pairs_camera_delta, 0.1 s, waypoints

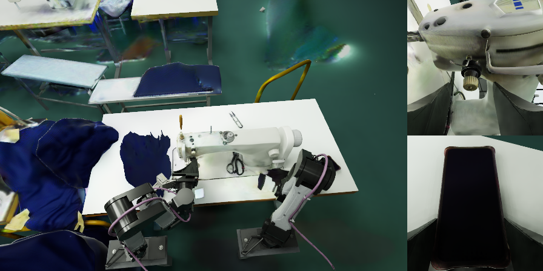R 496 174 982, 87 -25 42, 45 75 -48, 79. L -44 123 898, -7 -80 59, 16 -59 -79, 51. Camera 949, -2 -54 -84

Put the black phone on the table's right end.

R: position x=+0 y=+0 z=+0 rotation rx=+0.2 ry=-0.1 rz=+0.0 grip=-41 | L: position x=-1 y=+1 z=+0 rotation rx=+0.2 ry=-0.5 rz=+0.2 grip=-1
